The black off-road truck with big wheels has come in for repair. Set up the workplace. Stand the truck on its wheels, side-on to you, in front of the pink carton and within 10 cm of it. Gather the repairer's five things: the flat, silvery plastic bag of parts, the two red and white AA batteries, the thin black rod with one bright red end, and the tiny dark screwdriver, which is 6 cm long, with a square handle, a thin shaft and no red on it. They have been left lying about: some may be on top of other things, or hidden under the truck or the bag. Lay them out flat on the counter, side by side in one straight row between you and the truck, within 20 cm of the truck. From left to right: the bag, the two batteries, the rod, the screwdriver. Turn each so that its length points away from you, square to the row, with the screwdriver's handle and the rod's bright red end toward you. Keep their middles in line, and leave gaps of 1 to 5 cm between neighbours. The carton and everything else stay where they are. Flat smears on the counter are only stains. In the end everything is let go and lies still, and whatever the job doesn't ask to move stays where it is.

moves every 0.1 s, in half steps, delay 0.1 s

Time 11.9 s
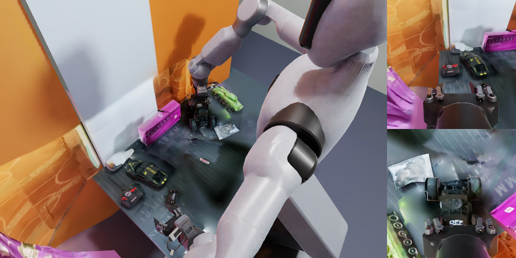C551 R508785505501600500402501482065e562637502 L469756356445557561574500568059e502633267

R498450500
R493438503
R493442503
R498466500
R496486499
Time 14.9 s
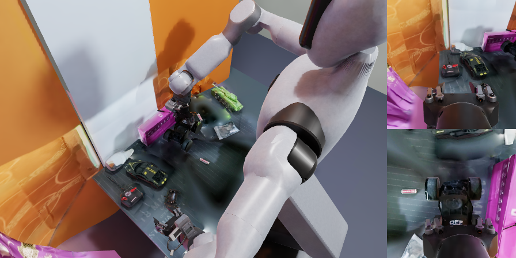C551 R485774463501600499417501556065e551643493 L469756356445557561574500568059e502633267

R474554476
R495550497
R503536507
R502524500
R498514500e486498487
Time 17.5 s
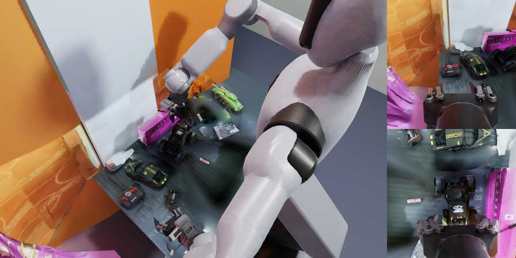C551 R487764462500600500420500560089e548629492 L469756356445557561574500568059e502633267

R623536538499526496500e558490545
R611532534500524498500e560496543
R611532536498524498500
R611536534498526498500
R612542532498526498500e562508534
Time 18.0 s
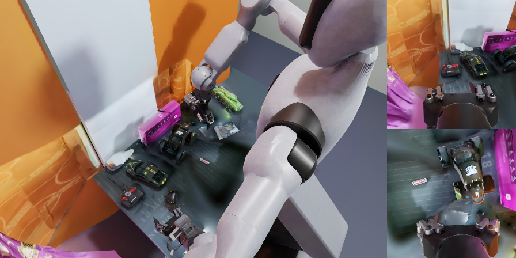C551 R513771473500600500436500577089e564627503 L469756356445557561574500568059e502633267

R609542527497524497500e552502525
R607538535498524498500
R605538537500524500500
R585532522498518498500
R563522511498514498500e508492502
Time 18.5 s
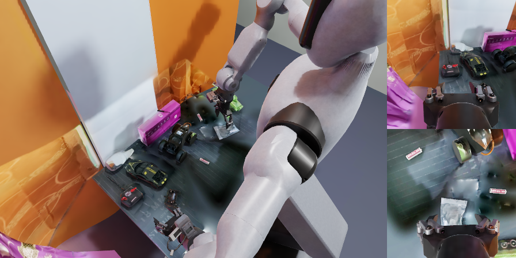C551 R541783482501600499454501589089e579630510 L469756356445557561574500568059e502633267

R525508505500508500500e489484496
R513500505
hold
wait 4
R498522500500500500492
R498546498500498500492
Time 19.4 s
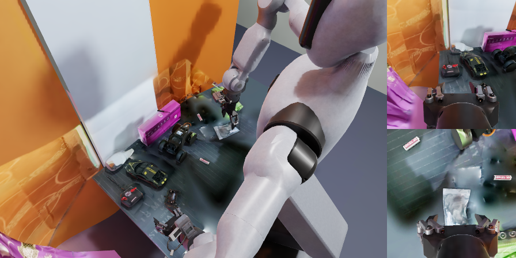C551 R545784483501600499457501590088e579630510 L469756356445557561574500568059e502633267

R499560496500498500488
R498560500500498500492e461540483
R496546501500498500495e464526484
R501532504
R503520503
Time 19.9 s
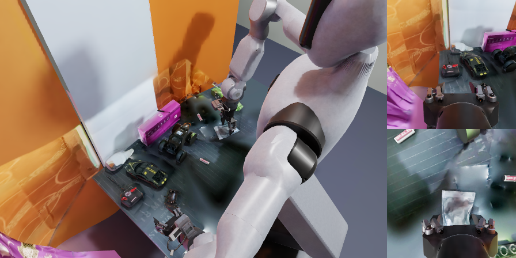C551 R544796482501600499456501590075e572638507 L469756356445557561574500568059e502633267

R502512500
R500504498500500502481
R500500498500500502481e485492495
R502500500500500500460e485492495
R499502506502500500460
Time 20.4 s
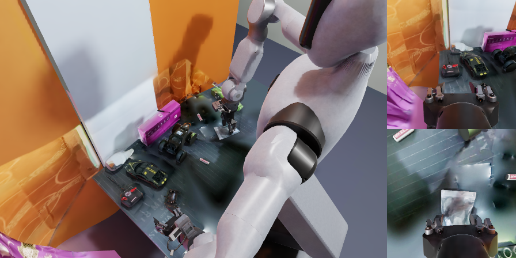C551 R544798482501600499456502590062e571639506 L469756356445557561574500568059e502633267

R499502506500500500460
R499502506500500500460
R499502506502500500460
R499478506
R499452504
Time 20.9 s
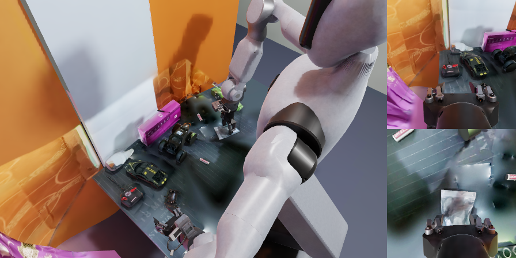C551 R545797482501600499456501590061e570638506 L469756356445557561574500568059e502633267

R498442502
R500448500
R502472498
R500490500e496488499
Re495496497
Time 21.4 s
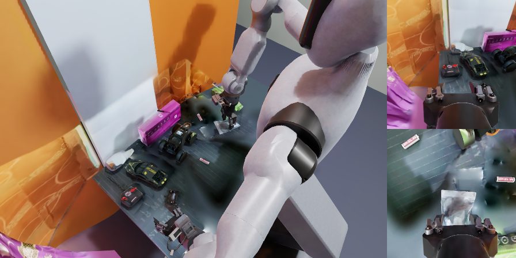C551 R544787483501600500456501590061e573629508 L469756356445557561574500568059e502633267

hold
hold
hold
R485500476498510500490
R471500455500520500490
R450500426500528502490
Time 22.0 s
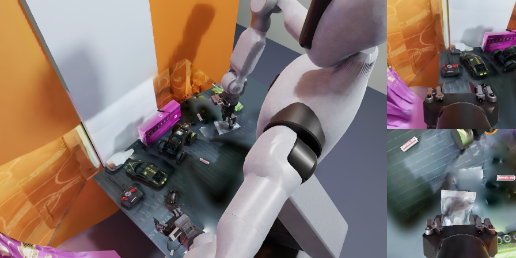C551 R543787480501600500461501592061e571630507 L469756356445557561574500568059e502633267

R442498406498534502490
R436498396498536502490e452536474
R436498398498538500490e447538468
R435498400500538500490
R432500404500538502490
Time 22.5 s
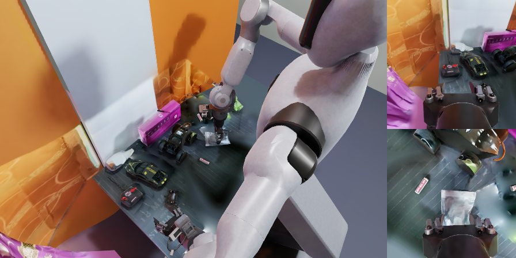C551 R528786458501600499495501600061e562639501 L469756356445557561574500568059e502633267

R433500400498538502490
R435498402500540502490
R433498402500540502490e477574462
R435500400498538502490e490590461
R442518408496536501490
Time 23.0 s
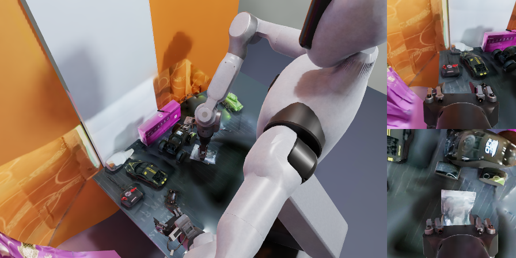C551 R512786434500600500530500595061e552653491 L469756356445557561574500568059e502633267

R446534415498532500490
R469546455500520500490e509588457
R487548485500508500490e531582478
R506540501498506498490
R500524502
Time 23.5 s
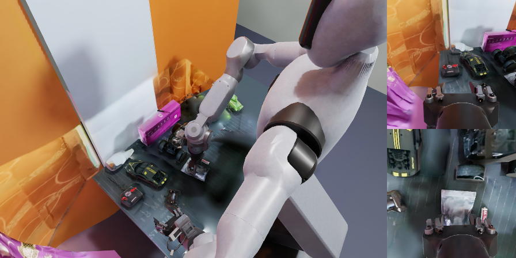C551 R504796420500600499548501588061e553672481 L469756356445557561574500568059e502633267

R496514499
R498510500e518528494
R500506498500500500517e517524497
R504504499500502498517
R499500504500500500515
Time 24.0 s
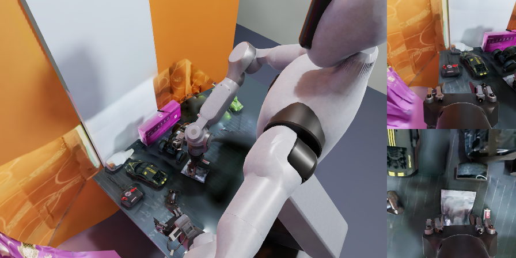C551 R504798420500600499547501588067e555676480 L469756356445557561574500568059e502633267

R498500500500500500505
hold
hold
hold
hold
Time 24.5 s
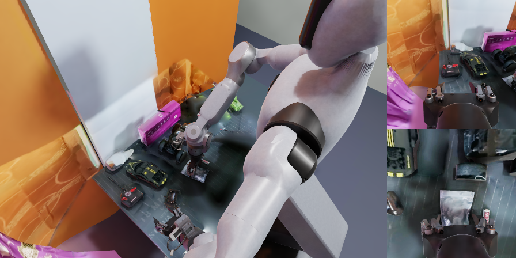C551 R503798420500600499547501588077e555675482 L469756356445557561574500568059e502633267

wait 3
R502474502
R502450502
R498426528500506502500
R501416551500512502500e548480555
R501430582500518502491e569488562
R506452589498522502491
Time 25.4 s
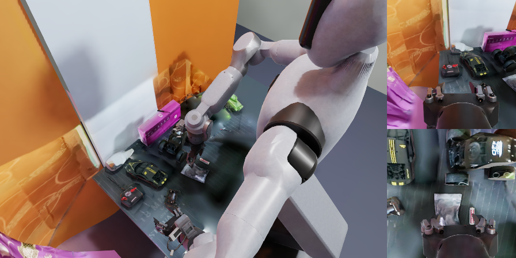C551 R504783428500600500553500585076e560671489 L469756356445557561574500568059e502633267

R511464603498524500488
R506462606500524500493
R503462609500524500490e569488539
R506464608500522500493e571496531
R508474608500524500490
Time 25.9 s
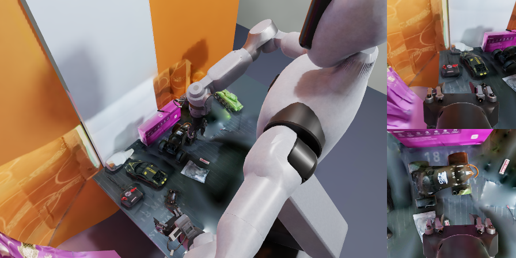C551 R506772457500600499571501571059e578665502 L469756356445557561574500568059e502633267

R508482608500526500493
R507494614502526500490
R508502618502526502493e551506511
R509522612500526500490e545522501
R512542609500526500493
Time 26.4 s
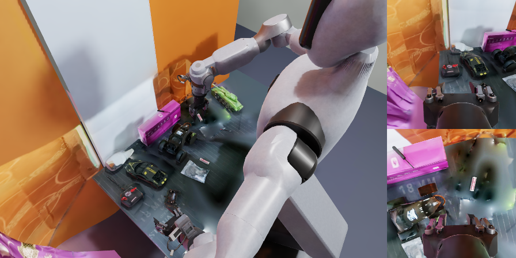C551 R507771482499600499583501555046e589664506 L469756356445557561574500568059e502633267

R510558598500522500491
R513568595500520498494
R512558570500516498495e502536482
R508542547502510498500e502534482
R504522519
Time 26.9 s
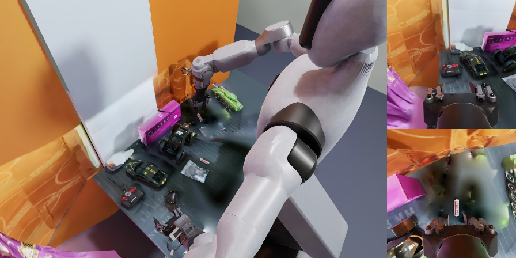C551 R509784503499600499591501541035e592670504 L469756356445557561574500568059e502633267

R501508504
hold
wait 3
R500518498
R501536496
R505548495498502498495
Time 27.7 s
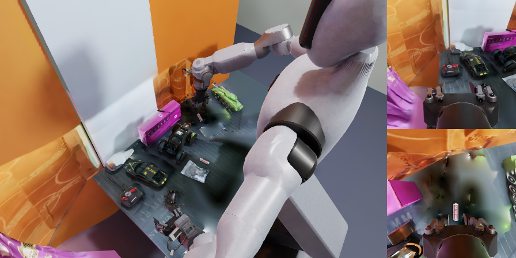C551 R508788504498600500592502539035e591672502 L469756356445557561574500568059e502633267

R506550499498502498495
R505534503
R507522504
R503512503
R504510501
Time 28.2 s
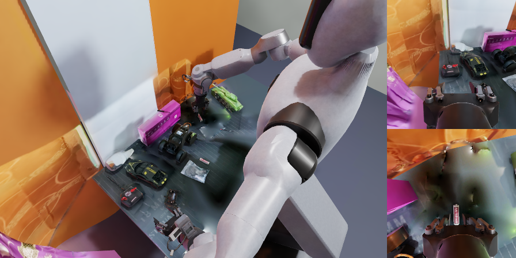C551 R509796504499600499592501539030e588676499 L469756356445557561574500568059e502633267

R504506501500500500470
R504504501500500500470
R504502501502500498481
R504502501502500498487
R502502500500500500487
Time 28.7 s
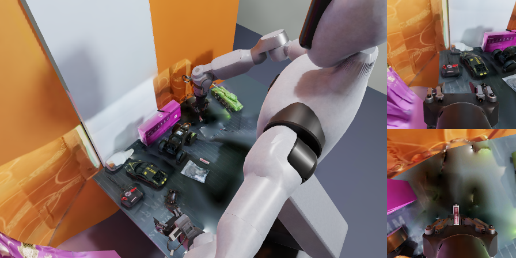C551 R509797504499600499592501538013e588676499 L469756356445557561574500568059e502633267

R502502500500500500487
R504476501
R504452501
R495440505
R489442504e520490510
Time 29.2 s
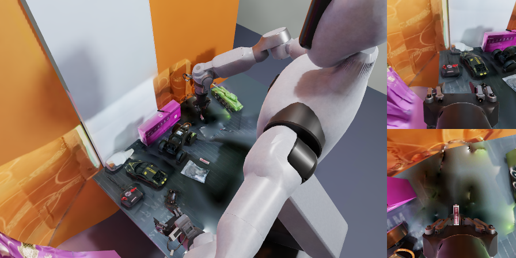C551 R510792504500600499592500539013e590675501 L469756356445557561574500568059e502633267

R494464501e514500503
R496486499
R500498502
R499498504
R499498506
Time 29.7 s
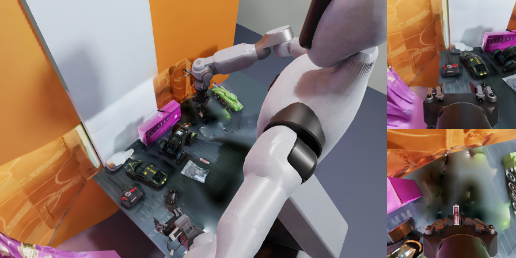C551 R509786504499600499592501539013e593673502 L469756356445557561574500568059e502633267

R499498504
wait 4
R505492477500492500490
R508484451500486500490
R512476413498476500490
R517472391498470500490
R519474381498466500490
R521478380498466500490
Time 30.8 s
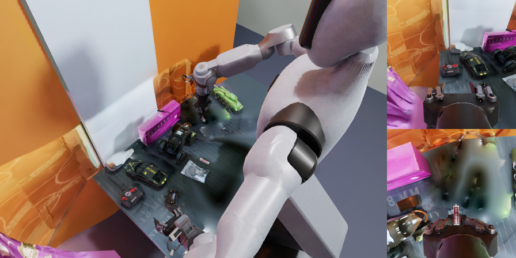C551 R512780487499600500584501554013e595673503 L469756356445557561574500568059e502633267

R522492378500466500490e501520488
R520502375500466500490e492528482
R522518370496466499490
R519528379498468500490
R522550394498472500490
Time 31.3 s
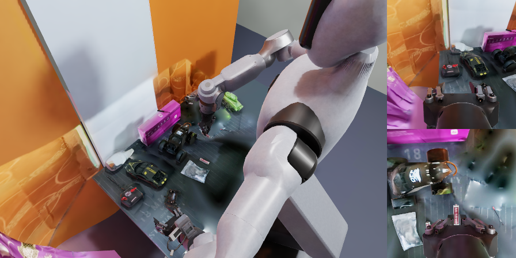C551 R516780459499600500565500576013e593678499 L469756356445557561574500568059e502633267

R518564404496474499490
R516564446498486498490
R509556477
R505538497
R506526493
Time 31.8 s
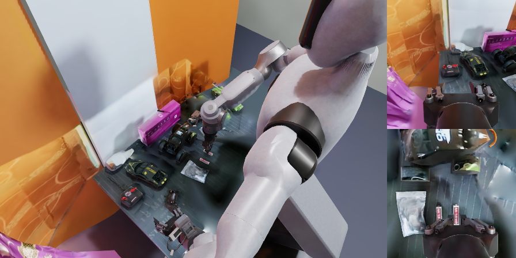C551 R519793445499600499554501584013e589685493 L469756356445557561574500568059e502633267

R501516494
R501514494
R501508494498498500514
R504504493498498500513
R503502495500500500511
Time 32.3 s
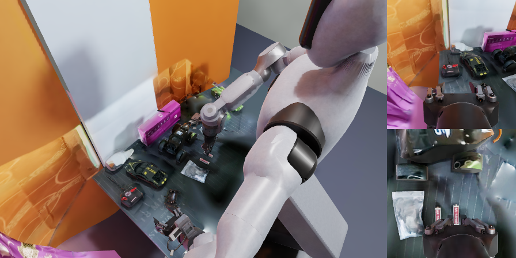C551 R519796445499600499554501584018e589686492 L469756356445557561574500568059e502633267

R503502495
R503502495
R503502495
R501502496
R501500496
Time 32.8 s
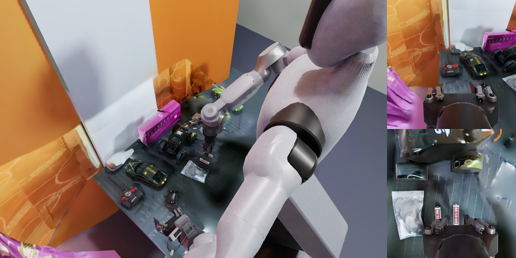C551 R519797444500600499554501584025e589686492 L469756356445557561574500568059e502633267

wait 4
R500476500
R500450500
R509434533500492502500
R524432560500486502500
R543462587502484500500
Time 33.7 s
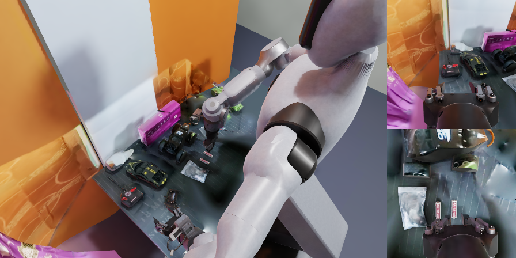C551 R523786449500600499549501587025e594680497 L469756356445557561574500568059e502633267

R548490590500480502500
R559506598500478500500
R560506603502480498500
R557504598502480500500e545436530
R557506598502480500500e527420534
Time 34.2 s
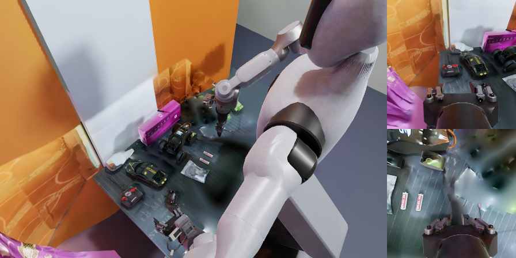C551 R535786469499600498532502595025e607669506 L469756356445557561574500568059e502633267

R546504581502484498500
R532502560502490498500
R514500530
R506500518e493486505
R501498506e491492502
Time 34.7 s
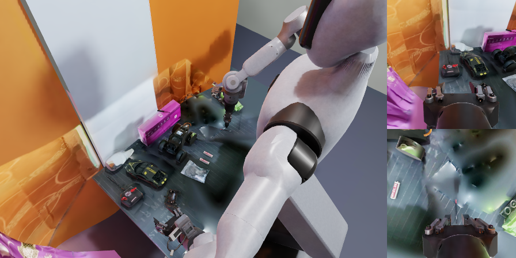C551 R544787483500600498522502597025e611657510 L469756356445557561574500568059e502633267

R499498504
hold
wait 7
R500518500500498500491
R500538500500496500491
R506550499500496498491
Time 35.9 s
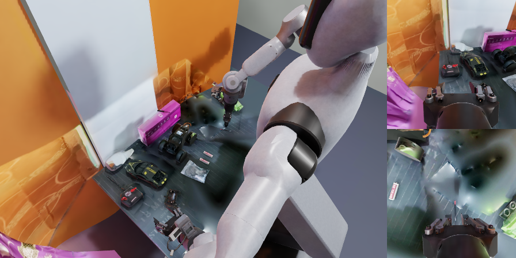C551 R543789484499600499522502598021e609656511 L469756356445557561574500568059e502633267

R508548500e459504500
R506534499e456492503
R503520505
R501512504
R502510500
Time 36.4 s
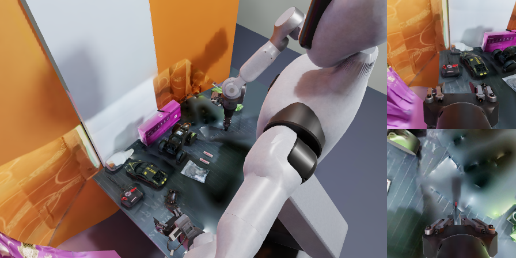C551 R543797484500600499521501598014e602657510 L469756356445557561574500568059e502633267

R504508499500500500494e471484504
R504508499500500498494e464478505
R503504503500498498494
R502502502
R503502503500500500494
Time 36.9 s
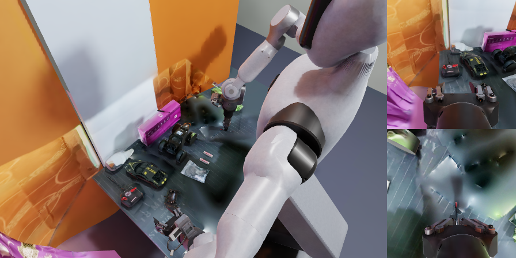C551 R543798483500600498521502598004e598655511 L469756356445557561574500568059e502633267

R502502502e485490501
R502502502e485490501
hold
hold
R502476500
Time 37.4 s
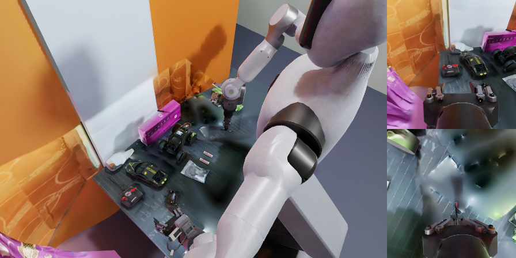C551 R543798483500600498521502598003e597653511 L469756356445557561574500568059e502633267

R502450500
R496442499
R495446495e500454510
R495468495e492466507
R498488500
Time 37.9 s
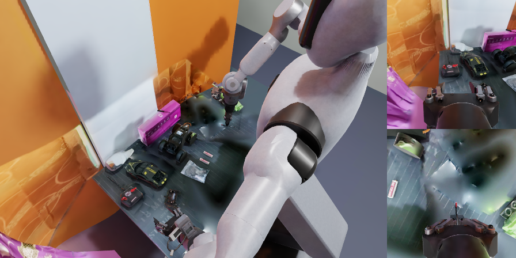C551 R544788484500600498521501598003e599647513 L469756356445557561574500568059e502633267

hold
hold
hold
hold
hold
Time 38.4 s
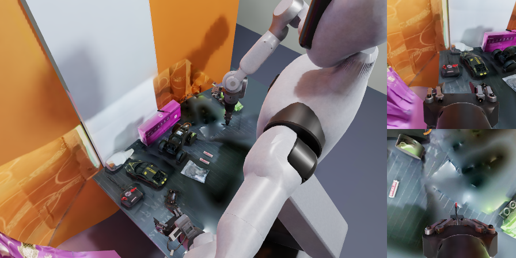C551 R544787484500600499521501598003e599645513 L469756356445557561574500568059e502633267

hold
R495500493500482500498
R491498486500466500498
R487498477500448500498
R485498472502434500498e430470493
R486498470502432498498e415462488
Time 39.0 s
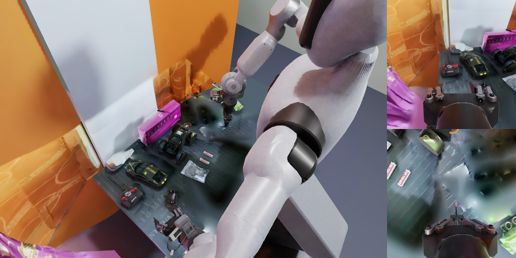C551 R542787480500600498491502600003e593644512 L469756356445557561574500568059e502633267

R485498474502430498498
R487498477500430498498
R487498475500432498498
R483498474502432500498e405458464
R485500472500430500498e401456455
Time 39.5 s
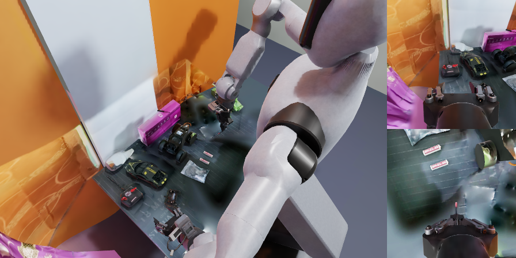C551 R537787472501600499433501575003e574636507 L469756356445557561574500568059e502633267

R487498477502428498498
R488498481502432498498
R483498474500432500498
R485498476502430500498
R485498474502430500498
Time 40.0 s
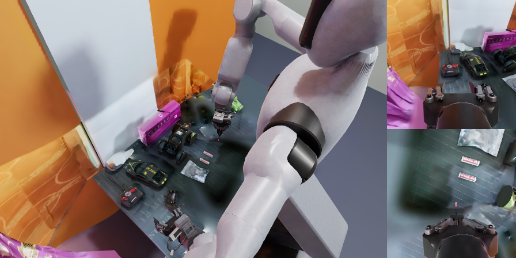C551 R533786465501600500402501519003e553628496 L469756356445557561574500568059e502633267

R485498472500430500498
R485498474500432498498e476500477
R485498476502432498498e488506487
R478502469500434502498
R481506465498432502498
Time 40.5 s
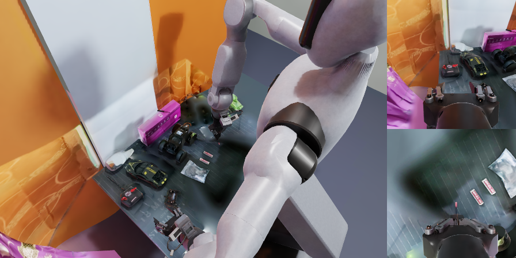C551 R529786458501600501410502456003e543626487 L469756356445557561574500568059e502633267

R481516472500432500498e480518479
R482524478502432500498e490532490
R487540477498458500498
R491548486500478500498
R495540495500490502498e518554520
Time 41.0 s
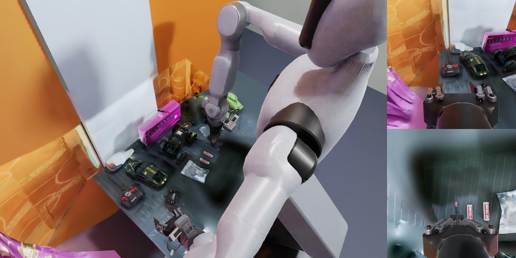C551 R525792452501600501444501417003e538631481 L469756356445557561574500568059e502633267

R500528498e533548538
R498518498
R495512493
R497506497500500500514e519520516
R497502497500500500509e519516518
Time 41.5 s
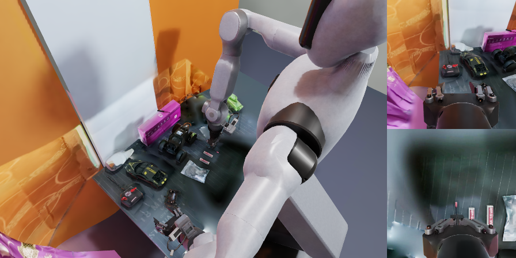C551 R525797452501600501447501415004e541639484 L469756356445557561574500568059e502633267

R497502495500502500506
R497500497
R497500497
hold
hold
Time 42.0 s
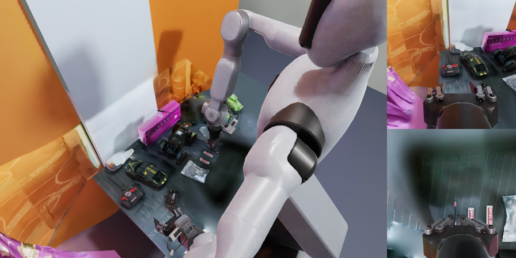C551 R525797451501600502447502415011e543640487 L469756356445557561574500568059e502633267

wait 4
R500476500
R500452502
R479424512499498504500e536450540
R463410521501494506500e545442546
R438420534500492510500
R422434539501488513500
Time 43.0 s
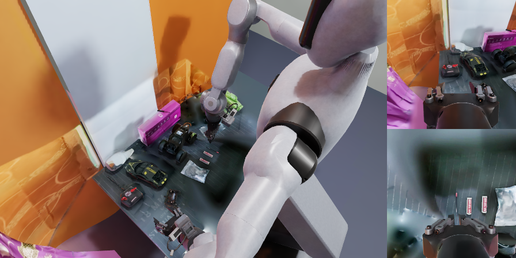C551 R520783455498600502449501414011e549631493 L469756356445557561574500568059e502633267

R415444554503488513505
R413448555503488513505e525474518
R409454561505488513505e526486520
R410458557505490513500
R406462556505488515500
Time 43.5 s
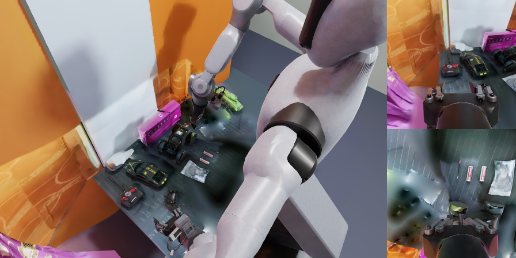C551 R499770468487599504460499408017e553622496 L469756356445557561574500568059e502633267

R406464560505488515500
R408468560507488514505
R405468562507486514505e502510502
R408470558508486512506e503518505
R412472559506490511500
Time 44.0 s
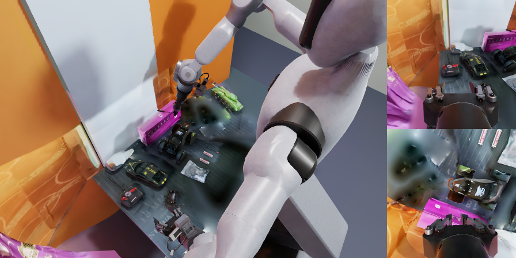C551 R473761484473596507473500404022e553621495 L469756356445557561574500568059e502633267

R432478543504492509500
R451482530505494507500
R477494512
R493500503e503508503
R501502496e505508505
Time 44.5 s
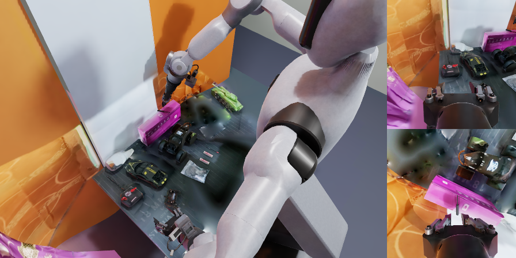C551 R463757491468594509478501402024e552623494 L469756356445557561574500568059e502633267

hold
hold
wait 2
R494518499
R488536498
R486546497498500498494
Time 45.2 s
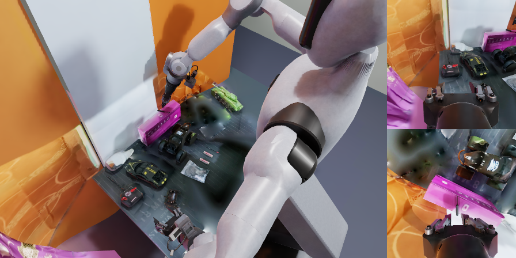C551 R462760491468594508478501403024e551626494 L469756356445557561574500568059e502633267

R485544501498500498494
R487530505
R493520503e502530500
R496512501e507524506
R496510499
